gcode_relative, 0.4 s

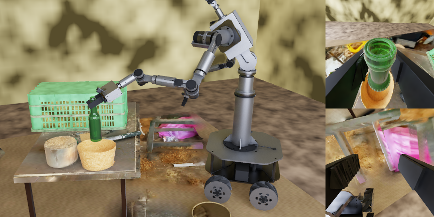R 528 -412 -47, 34 0 -94, 0 -100 0, 72. L 788 823 339, 72 52 -46, 59 -81 0, 35. Base. Camera 43 2259 890, 23 -91 -34, -97 -25 0

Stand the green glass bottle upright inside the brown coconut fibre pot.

T2 G91 G1 X1.7 Y7.1 Z-36.0 A0.5 B-0.4 C-0.3 S0.0
